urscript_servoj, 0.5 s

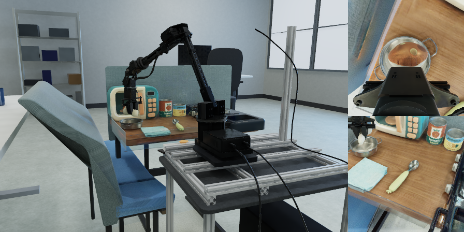R joints 29 25 -1 0 64 -1, 342 189 73, 1 0 -100, 48 -87 0, 15. Camera -755 377 278, 93 -31 -20, -32 -95 0
servoj([0.5025, 0.4277, -0.0213, 0.0066, 1.1119, -0.0182])
rq_move(187)

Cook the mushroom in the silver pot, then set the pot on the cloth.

servoj([0.5026, 0.4941, 0.0088, 0.0077, 1.0342, -0.0139])
rq_move(217)
